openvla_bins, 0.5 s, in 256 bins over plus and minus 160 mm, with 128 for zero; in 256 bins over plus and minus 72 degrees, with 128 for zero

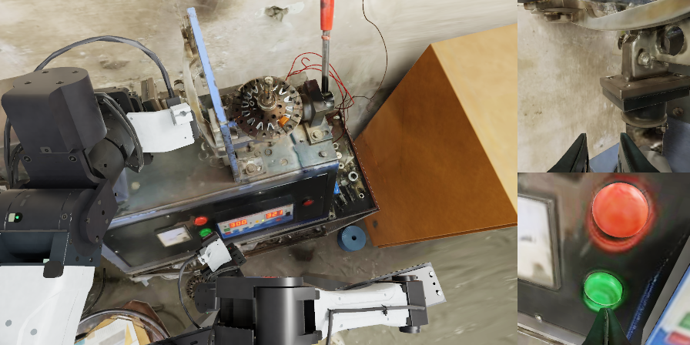R -122 180 818, -48 -53 70, 82 -55 15, 0. L -183 -99 463, -5 -58 81, 11 80 58, 22. Camera 1015, 0 -29 -96

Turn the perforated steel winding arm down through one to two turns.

128 128 128 128 128 128 0 105 109 121 113 126 123 57
